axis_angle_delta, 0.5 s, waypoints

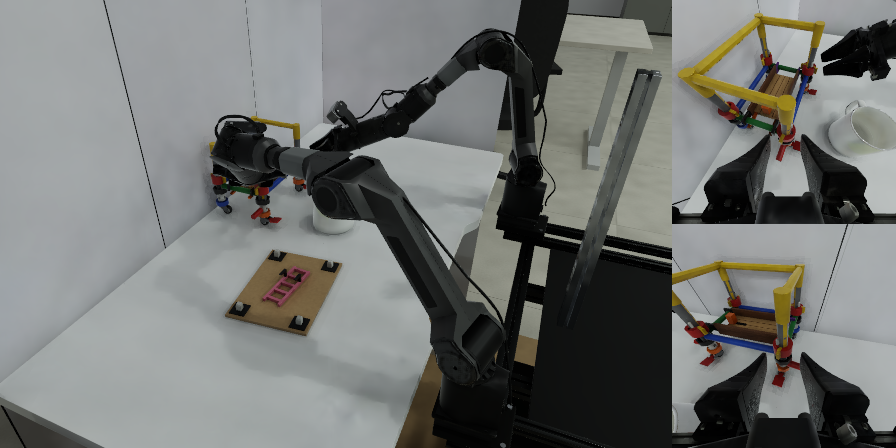R 480 -173 112, 88 23 -42, 25 -97 -1, 42. L 510 36 131, 25 -69 -68, -94 -34 0, 39. Camera -31 842 643, 34 -77 -55, -91 -41 0

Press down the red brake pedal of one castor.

right position: 0.0 0.1 0.2; rotation: 0.19 -0.98 0.10 1.1; gripper: 4.2
left position: -0.2 0.0 0.2; rotation: -0.22 -0.13 -0.97 0.5; gripper: 3.8
